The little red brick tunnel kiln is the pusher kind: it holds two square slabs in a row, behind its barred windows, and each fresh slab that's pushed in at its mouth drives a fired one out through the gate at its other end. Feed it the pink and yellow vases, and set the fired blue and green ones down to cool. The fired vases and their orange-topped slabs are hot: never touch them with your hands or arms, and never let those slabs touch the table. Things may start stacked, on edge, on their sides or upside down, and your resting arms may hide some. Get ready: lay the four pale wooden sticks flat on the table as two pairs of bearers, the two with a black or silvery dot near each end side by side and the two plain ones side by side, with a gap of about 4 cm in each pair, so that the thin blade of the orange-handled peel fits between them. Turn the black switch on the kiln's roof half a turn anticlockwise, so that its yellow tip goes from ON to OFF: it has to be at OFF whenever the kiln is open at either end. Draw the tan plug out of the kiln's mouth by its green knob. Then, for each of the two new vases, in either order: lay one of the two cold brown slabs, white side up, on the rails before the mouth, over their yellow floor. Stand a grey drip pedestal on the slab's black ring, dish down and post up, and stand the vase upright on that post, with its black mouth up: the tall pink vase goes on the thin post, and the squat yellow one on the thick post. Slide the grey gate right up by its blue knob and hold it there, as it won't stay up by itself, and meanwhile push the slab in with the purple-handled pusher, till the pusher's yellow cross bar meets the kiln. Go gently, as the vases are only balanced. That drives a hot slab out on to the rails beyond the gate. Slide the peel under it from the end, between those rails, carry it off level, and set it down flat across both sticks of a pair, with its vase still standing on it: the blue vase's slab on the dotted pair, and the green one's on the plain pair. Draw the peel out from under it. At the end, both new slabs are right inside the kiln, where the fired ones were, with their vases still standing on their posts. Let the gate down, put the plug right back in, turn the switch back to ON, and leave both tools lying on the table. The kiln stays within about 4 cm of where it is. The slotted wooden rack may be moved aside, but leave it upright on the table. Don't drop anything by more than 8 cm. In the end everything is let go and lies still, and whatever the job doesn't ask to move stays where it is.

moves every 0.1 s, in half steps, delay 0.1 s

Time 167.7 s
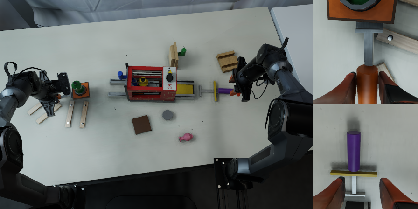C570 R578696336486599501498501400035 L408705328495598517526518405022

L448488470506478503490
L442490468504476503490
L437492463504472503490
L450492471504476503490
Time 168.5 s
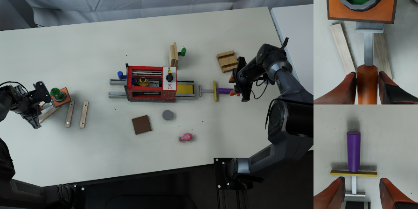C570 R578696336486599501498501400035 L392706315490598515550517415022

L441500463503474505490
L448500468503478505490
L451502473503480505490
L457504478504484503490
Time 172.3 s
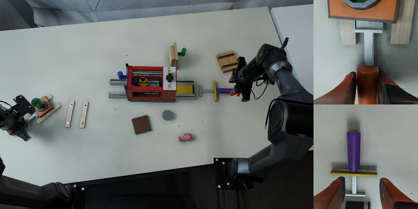C570 R578696336486599501498501400035 L375715305484598515568522430023

L464504457
L458504454
L462502456
L469502463
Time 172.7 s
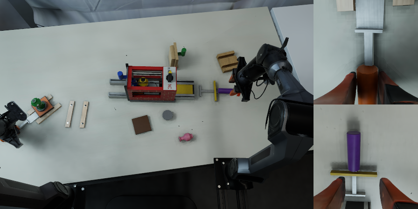C570 R578696336486599501498501400035 L369716298484598514568521429023

L481502477
L486502482
L488502484
L488502484
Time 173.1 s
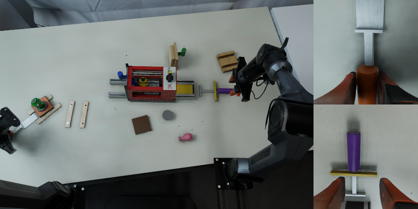C570 R578696336486599501498501400035 L365716294485598514567521429023

L490500486
L490500488
L491502489
L490502488
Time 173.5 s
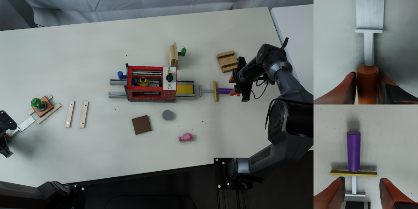C570 R578696336486599501498501400035 L362716291485598514567521429023

L493500493
L496500497
hold
hold
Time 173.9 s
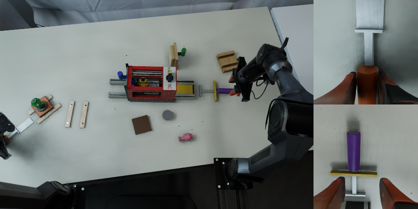C570 R578696336486599501498501400035 L361716290485598514567521429023

hold
L500500502498500498514
L500500502498500498514
L500500500500500498509
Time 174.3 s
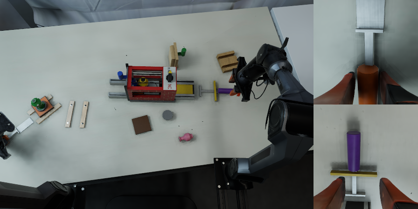C570 R578696336486599501498501400035 L361716290485598514567521429030

L504502499
L504502499
L504502499
L509476493
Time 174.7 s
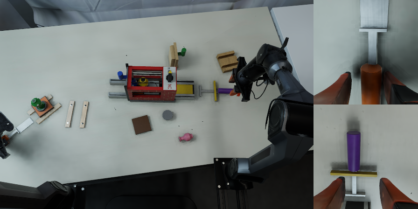C570 R578696336486599501498501400035 L361716290485598515567521429035

L512450490
L537442493499512506500
L557446498500522512500
L557464500500524512500
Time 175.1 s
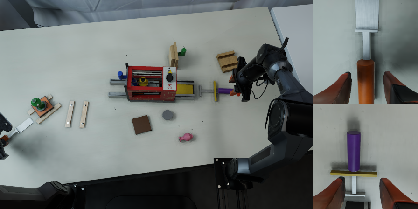C570 R578696336486599501498501400035 L364709289485598515565521427035

L568480502498528512500
L574486504500532516500
L568490506500530516500
L570490506502530516500
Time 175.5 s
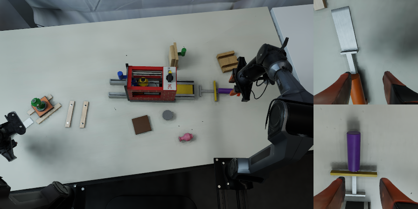C570 R578696336486599501498501400035 L376706289482597516551523417035

L574488506502532516500
L566490507504528515500
L570490506502530514500
L576490507504532517500
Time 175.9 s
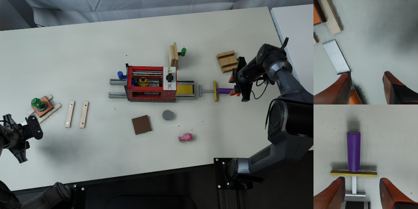C570 R578696336486599501498501400035 L387705290478596519535526410035

L568492506504528515500
L570492504502528514500
L576492505502532516500
L566494503502528514500
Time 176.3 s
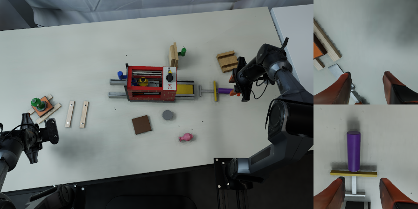C570 R578696336486599501498501400035 L399703291475594524516528405035

L567496499500528514500
L575494500500532516500
L565494499502528514500
L567494499502528514500
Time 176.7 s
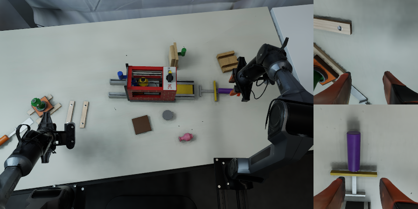C570 R578696336486599501498501400035 L411702292472592529496529404035

L573496498502530514500
L565496499500526512500
L567496499502528512500
L573498500500530514500
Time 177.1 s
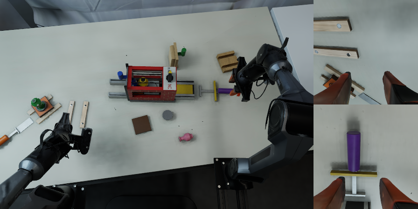C570 R578696336486599501498501400035 L423701292471589534478528407035

L566498503500528514500
L570496508502528514500
L577494511504532515500
L569494510502528512500
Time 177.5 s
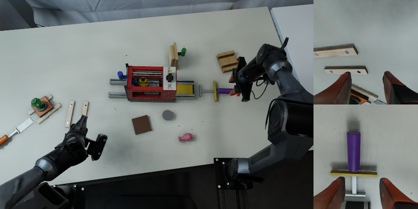C570 R578696336486599501498501400035 L434702292470587538460525412035

L573494510502530512500
L578496509502532514500
L570496508502528512500
L574496506502530512500
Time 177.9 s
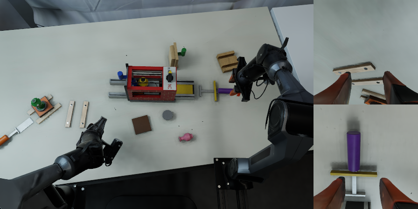C570 R578696336486599501498501400035 L447701293470585543444521420035

L580496507502534514500
L572496506502530512500
L574496506502532512500
L578496507502536514500
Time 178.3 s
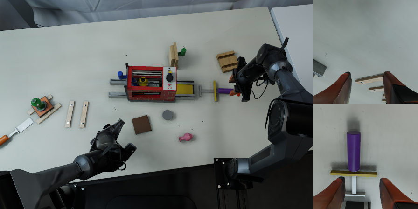C570 R578696336486599501498501400035 L459701294472583548431517430035

L570496508502532514500
L574498506502534514500
L580498507502536516500
L572498506502532514500
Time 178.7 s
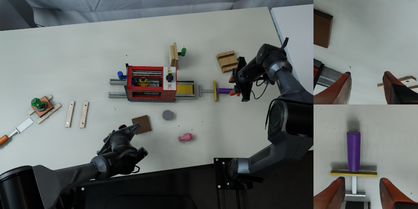C570 R578696336486599501498501400035 L470702295475582552419512443035

L572498506502532514500
L566498505502530512500
L562498505502530512500
L552498503503524510500
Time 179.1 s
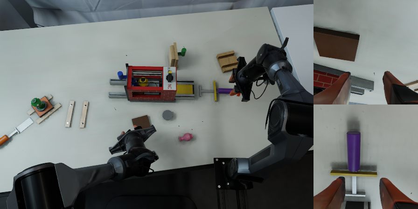C570 R578696336486599501498501400035 L482702296478580556410506456035

L540502506503520508500
L531506508501516506500
L527508510501514506500
L525506510501514504500
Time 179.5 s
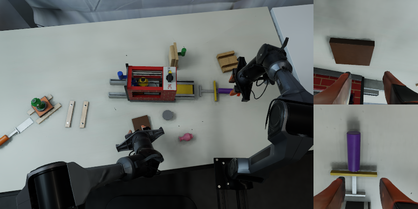C570 R578696336486599501498501400035 L487704297480579557406501465035

L525506508502512502500
L525506508502512500500
L525506508502512500500
L525504508502512500500
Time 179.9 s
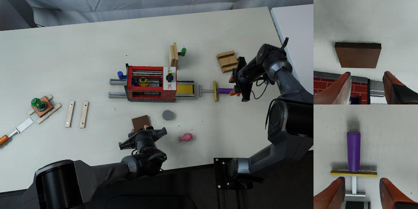C570 R578696336486599501498501400035 L489705298480579558405499468035

L522502505502510500500
L516500502500508500500
L512498502500506498500
L512496502500506498500
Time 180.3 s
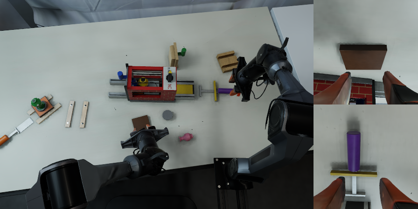C570 R578696336486599501498501400035 L491706299481579559404498471035

L510498499
L510498499
L508498501
L506496501
